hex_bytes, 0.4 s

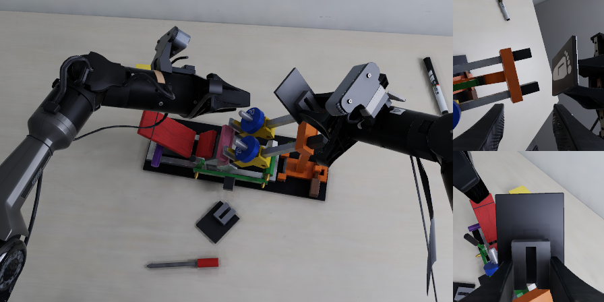R 133 662 364, -66 54 52, 61 -2 80, 27. L 10 658 376, 90 42 11, 44 -85 -31, 40. Camera 951, 0 91 41, 100 0 0

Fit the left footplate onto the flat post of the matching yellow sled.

80380D7FD800800800FFF80080080080080080098D
